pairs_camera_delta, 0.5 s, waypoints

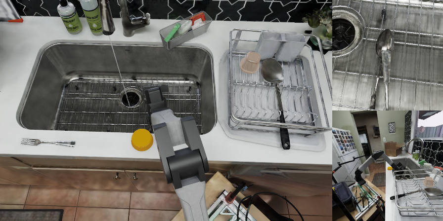R -36 34 973, -8 -14 99, 99 -10 6, 19. Camera 1001, 0 -45 -89

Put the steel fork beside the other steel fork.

position x=-7 y=-23 z=+85 rotation rx=+0.3 ry=-0.1 rz=-0.5 grip=+1
